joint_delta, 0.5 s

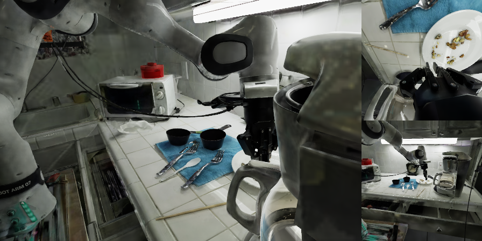R joints -11 32 -26 -94 0 124 61, 551 -409 67, -11 -20 -97, 99 -6 -10, 20. Camera 162 -696 374, 47 81 -36, 85 -52 -7

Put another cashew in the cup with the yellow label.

R494553500550496502503501
